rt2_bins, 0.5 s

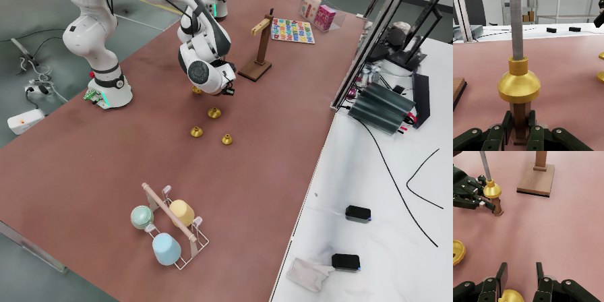R 486 -338 130, -5 71 -71, 99 10 4, 40. L 370 -119 33, 90 -29 -32, -30 -95 1, 25. Camera 848 -1136 859, -22 56 -80, 89 45 7

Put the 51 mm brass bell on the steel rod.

0 152 90 121 128 129 127 141 128 128 128 128 128 128 255
